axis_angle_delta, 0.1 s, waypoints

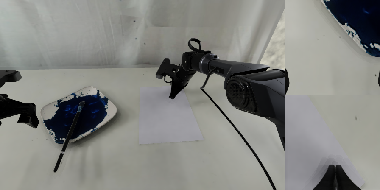R 588 -159 15, 49 12 -86, 79 -48 38, 0. L 304 323 133, 23 1 -97, 1 -100 -1, 99. Camera -5 -36 486, 76 2 -65, 0 -100 -4

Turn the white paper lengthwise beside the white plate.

right position: -0.1 -0.7 1.8; rotation: -0.86 0.45 0.23 0.9
left position: -0.3 0.0 -0.3; rotation: -0.41 0.89 0.19 0.7; gripper: 10.0
